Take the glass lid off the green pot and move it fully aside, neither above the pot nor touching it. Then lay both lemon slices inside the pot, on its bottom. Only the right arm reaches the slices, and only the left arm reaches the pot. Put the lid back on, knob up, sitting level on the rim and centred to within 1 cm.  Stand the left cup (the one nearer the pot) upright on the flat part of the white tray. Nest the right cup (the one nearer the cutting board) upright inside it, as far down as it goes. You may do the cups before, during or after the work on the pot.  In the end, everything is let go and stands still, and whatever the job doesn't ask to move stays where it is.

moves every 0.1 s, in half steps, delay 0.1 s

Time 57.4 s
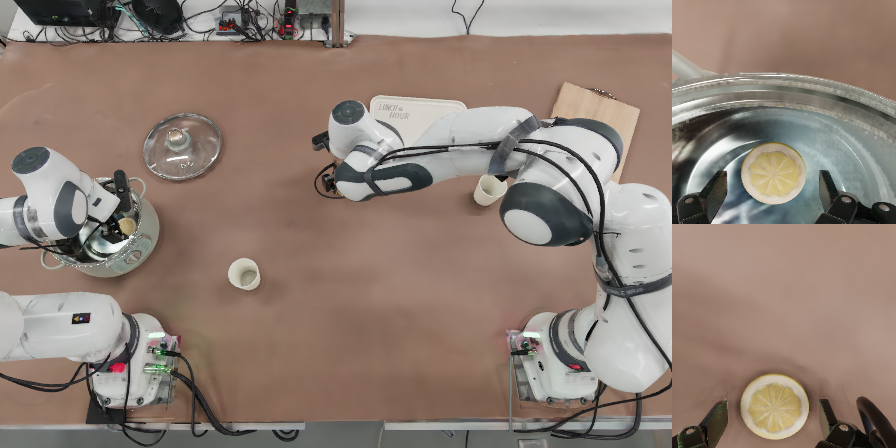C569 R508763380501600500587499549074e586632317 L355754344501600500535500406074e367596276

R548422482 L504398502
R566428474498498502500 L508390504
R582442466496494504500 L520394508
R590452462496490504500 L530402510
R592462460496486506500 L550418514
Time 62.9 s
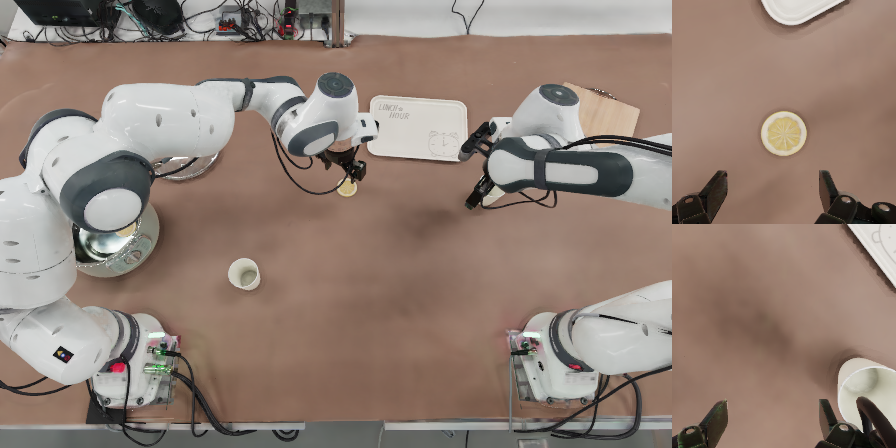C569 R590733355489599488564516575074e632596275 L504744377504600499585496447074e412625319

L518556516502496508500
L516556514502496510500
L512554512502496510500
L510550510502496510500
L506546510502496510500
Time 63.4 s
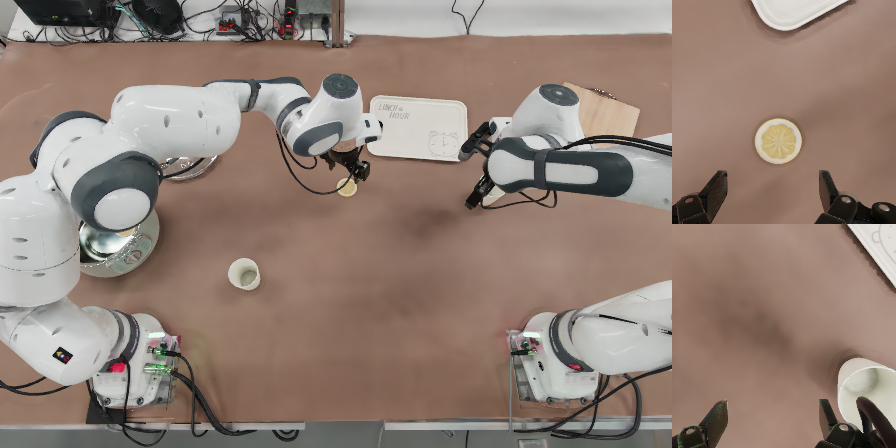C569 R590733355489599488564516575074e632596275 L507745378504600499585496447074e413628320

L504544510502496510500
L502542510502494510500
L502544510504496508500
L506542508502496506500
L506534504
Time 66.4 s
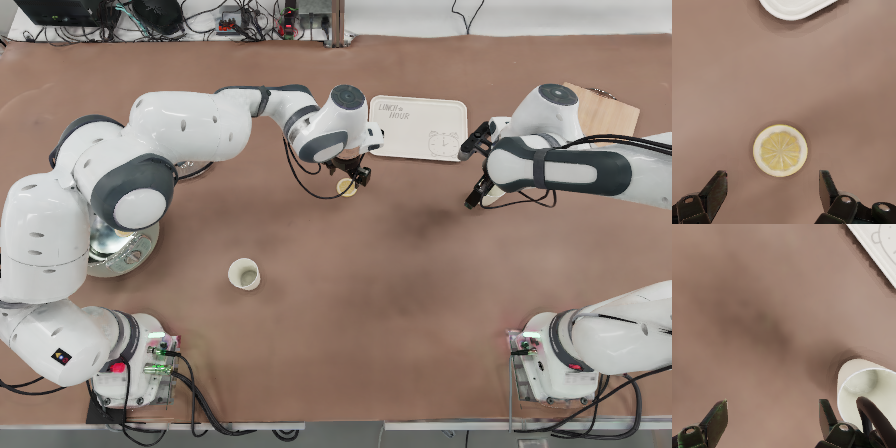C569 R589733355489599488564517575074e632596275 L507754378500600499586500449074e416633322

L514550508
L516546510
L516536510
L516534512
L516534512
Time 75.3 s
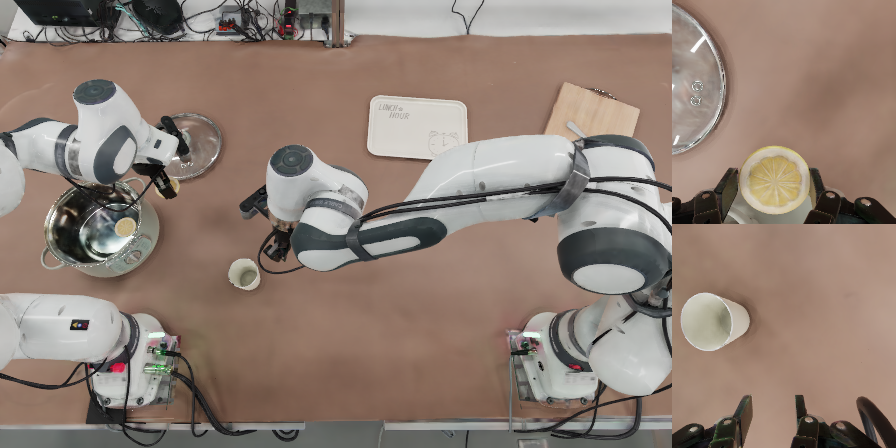C569 R471728317489598486564518574036e587618298 L390730361497600498555500416059e375596267

R402526496 L414476492504512492490
R404528496 L412478494506512494490
R404528498 L408478494506512496490
R414530502 L406478492506514498490
R422530504 L406478492506514498490
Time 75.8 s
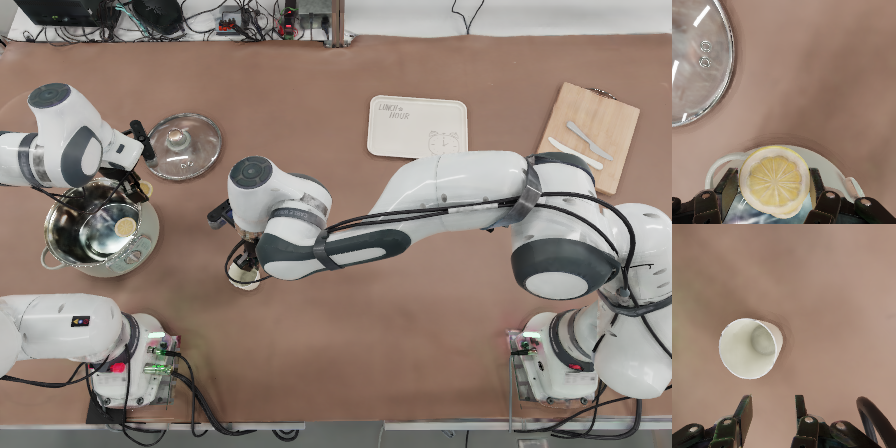C569 R455729312489598485564518574036e576629299 L374729359499600497549498413059e373596263

R440532510 L406478488506514498490
R456532514 L408478484506514498490
R472528518506498500500 L408478478506514498490
R484522520506498500500 L412478472506514498490
R492516520506498498500 L416478462506514498490
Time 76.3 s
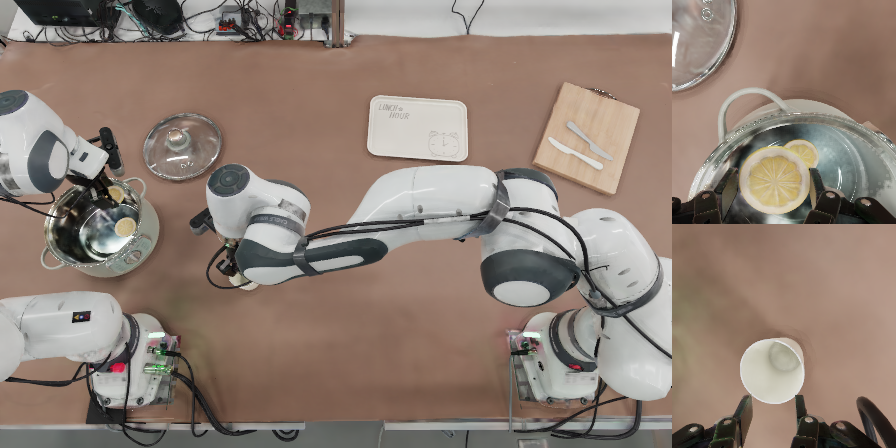C569 R447733310489598485564519574036e569639298 L356729354499600497543498410059e371596259

R494512518508498498500 L420478454506514498490
R496510516508498498500 L430484446508512498490
R496512516508498500500 L436488440508510498490
R496512512 L450502448508508498490
R496510508 L460514456508506498490
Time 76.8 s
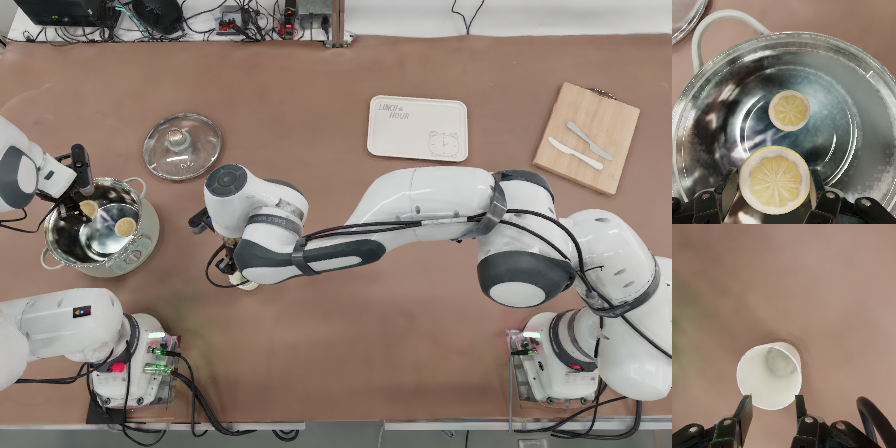C569 R446733312489599487564517575036e568640298 L342730344499600496537497407059e371597253

R496506504 L472526472508504498490
R496502502 L476536486510504500490
L480544498510504500490
L480550504508504500490
L480558508506502500490
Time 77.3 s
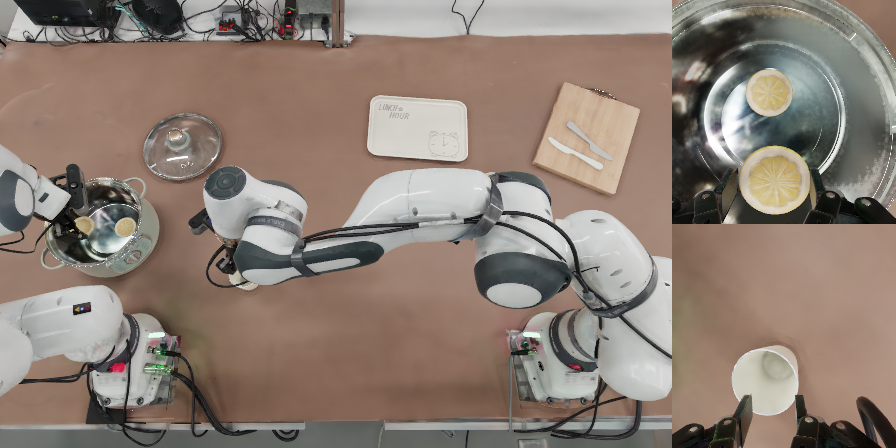C569 R446734312490599488564516575036e568641298 L339737336500600498536498407059e371598251

L478564510
L478548514
L478546514
L478540518
L478536518
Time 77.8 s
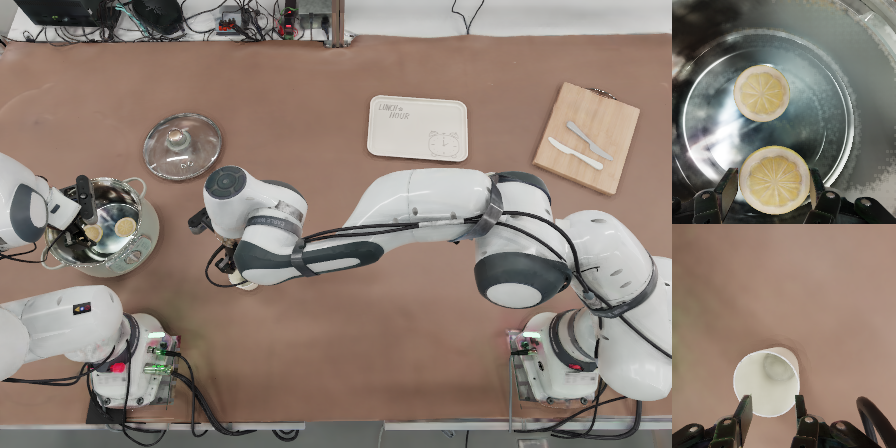C569 R445734313489599488564516575036e568641298 L339747335500600498536498407059e368596261

L480526518
L482524518
L482520520
L482520522
L484520522
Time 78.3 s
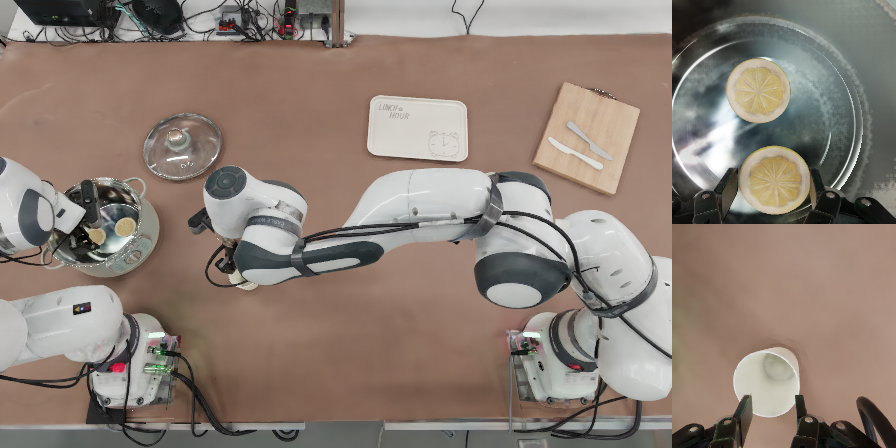C569 R445734313489599488564516575036e568641298 L339752335500600498536498407059e366596269

L486516522
L486516522
L486516522
L484512524
L484508522
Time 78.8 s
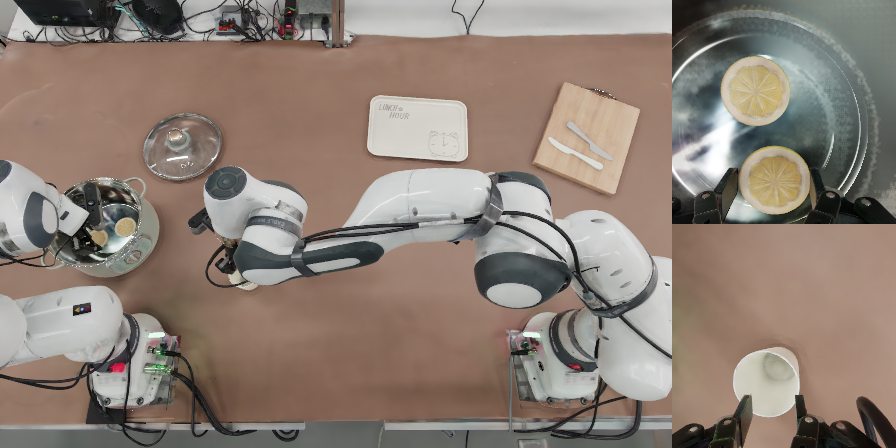C569 R445735313489599488564516575036e568641298 L339755335500600498535498406059e365596273

L484506524
L484502524
L484500524
L484500524
L486500522
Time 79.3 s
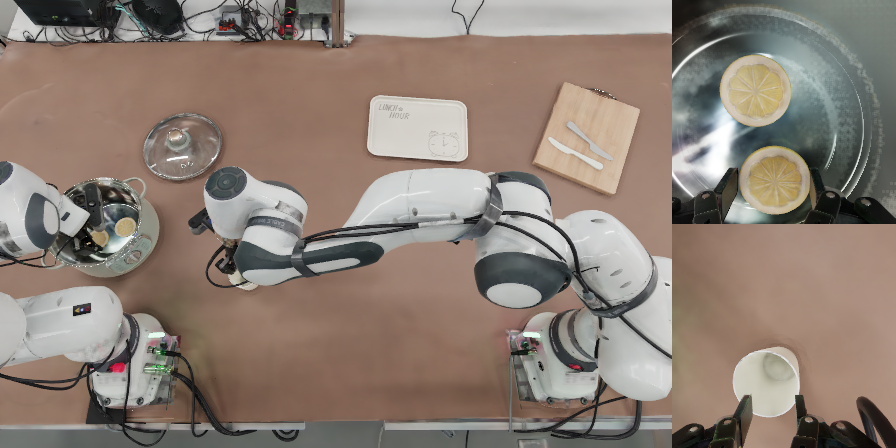C569 R445735312489599488564516575036e568641298 L338755335500600499535499406059e364596275

L490502516
L496502510
L500502504
hold
hold
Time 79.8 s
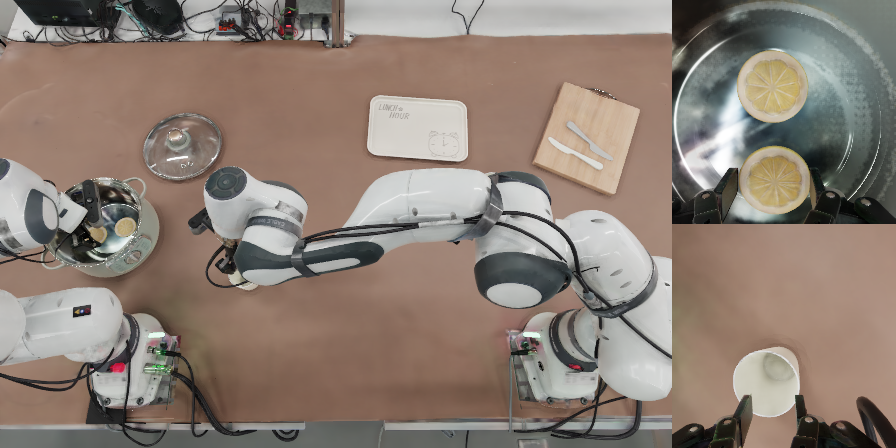C569 R445735312489599488564516575036e568641298 L336756338500600500535500406059e364596277

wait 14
R502514506
R506530514
R508544518
R506552520
R502546516
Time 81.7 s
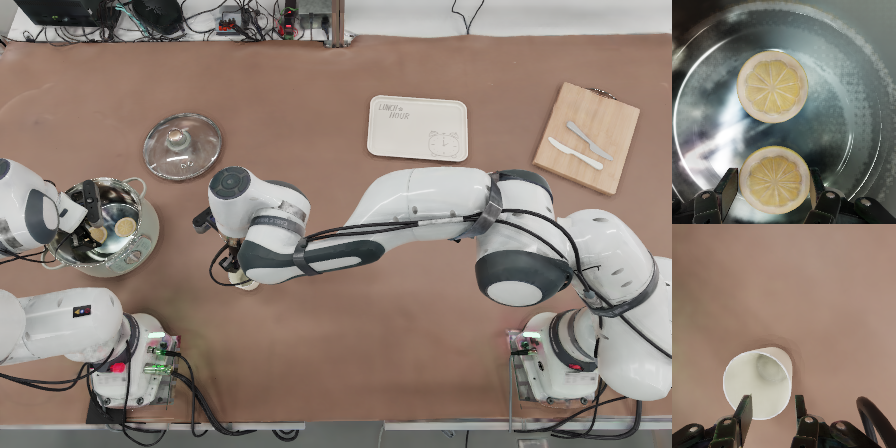C569 R447737314490599488565516575036e568641299 L337756338500600500535500406059e364596277

R496544510
R492538506
R488536504
R488534502
R488530504
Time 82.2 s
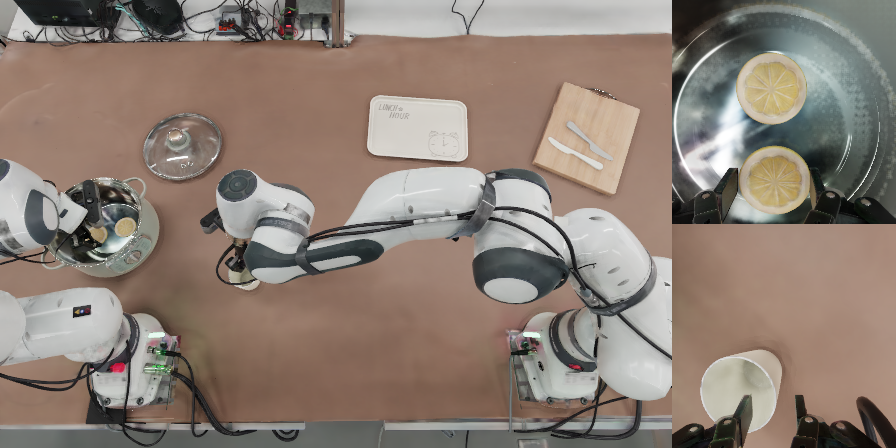C569 R449743315490599488566516574036e568642300 L337755338500600500535500406059e364596276

R488530504
R488530504
R488528504
R488524504
R488520504
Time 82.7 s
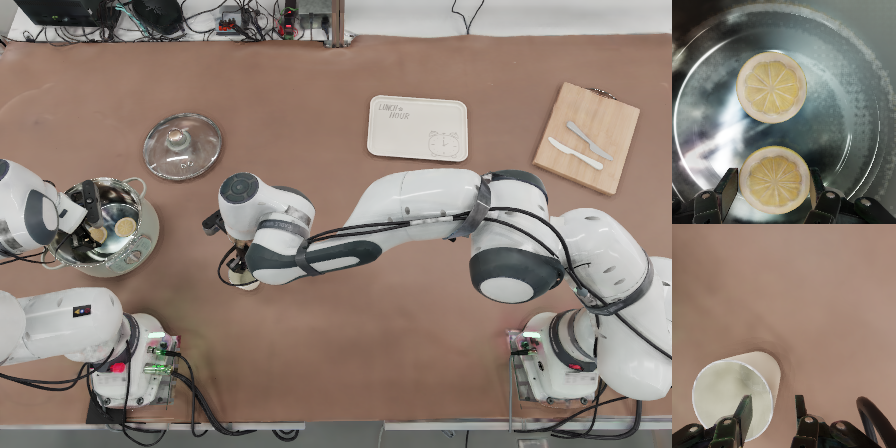C569 R449746315490599488566516574036e568643300 L337755337500600500535500406059e364596276

R488516504
R488514504
R488512504
R490508504
R490502504
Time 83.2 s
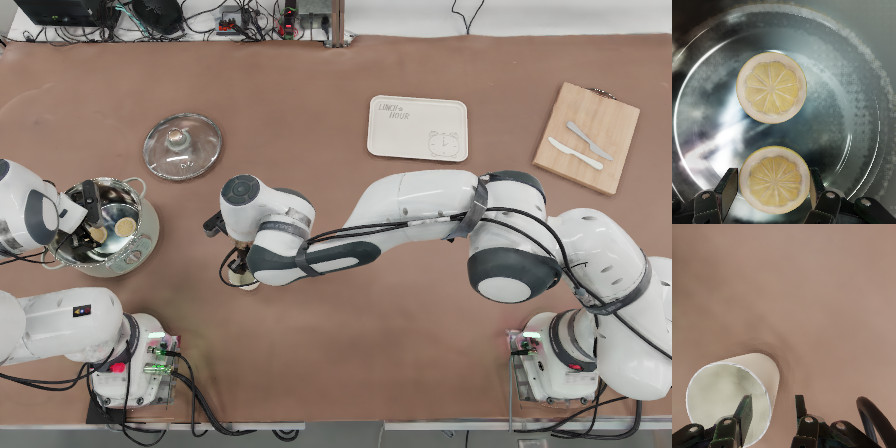C569 R448748316490599488564516575036e567644300 L337755338500600500535500406059e364596276

R490498502
R492498500
R496498498
hold
R504500498
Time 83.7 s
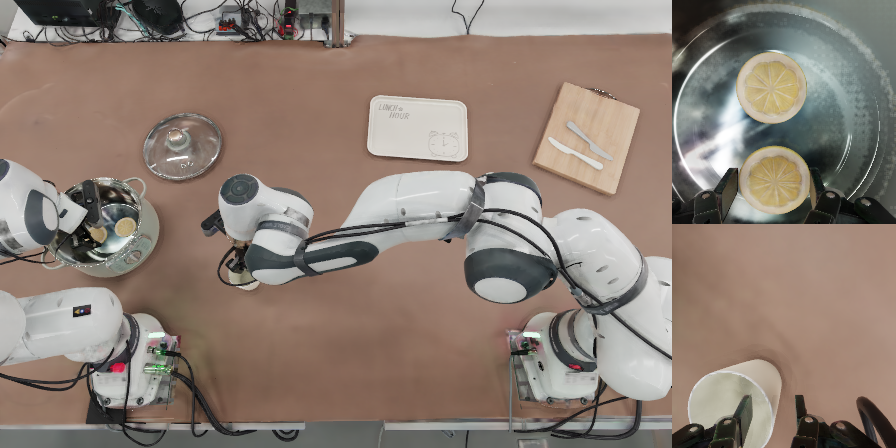C569 R447748316488599488564517575036e566646300 L337755338500600500535500406059e364596276

R506500498
R506500500
R506498500
R504498500
hold
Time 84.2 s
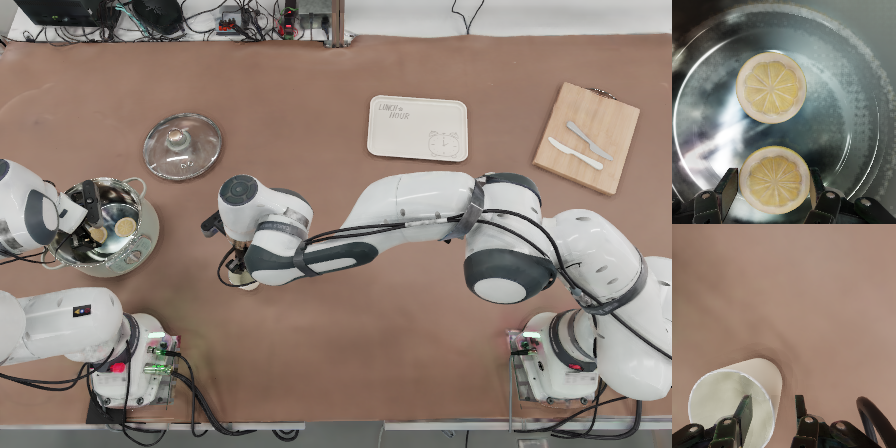C569 R447749316489599488564517575036e566646300 L337755337500600500535500406059e364596276

hold
hold
R502498500500502498464 L498500500500500500516
R502498500500502498464 L498500500500500500516
R500498500500502500465 L498500500500500500516
R500500500500502500481 L498500500500502500509
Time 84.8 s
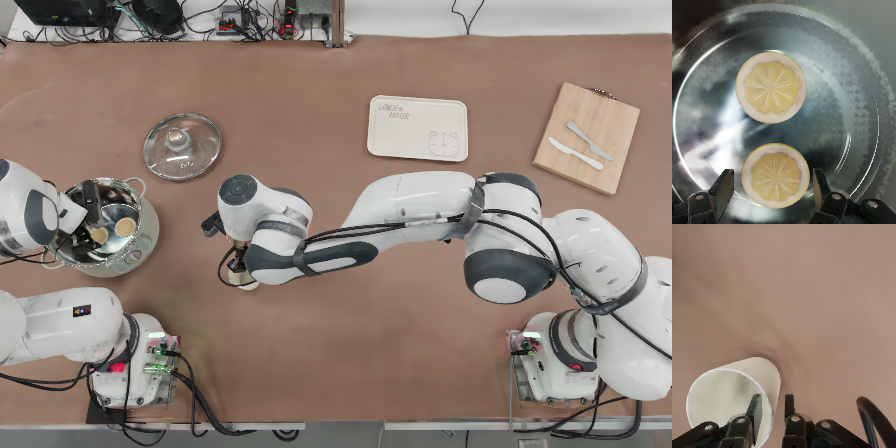C569 R447748316490599488564516575012e566646300 L337755337500600500535500406070e364596276

R500500498
hold
hold
hold
hold
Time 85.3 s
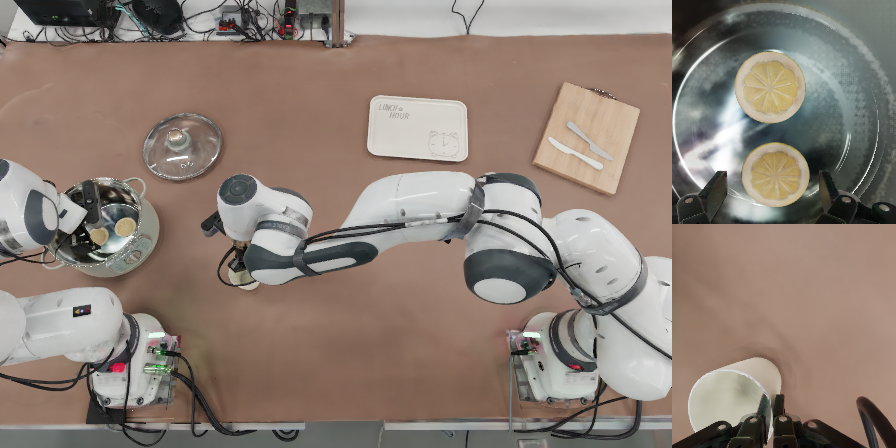C569 R447748316490599488564516575004e566646300 L337755337500600500534500406074e364596276

hold
hold
R502482502 L500482500
R504464502 L500466500
R520448516 L500438502
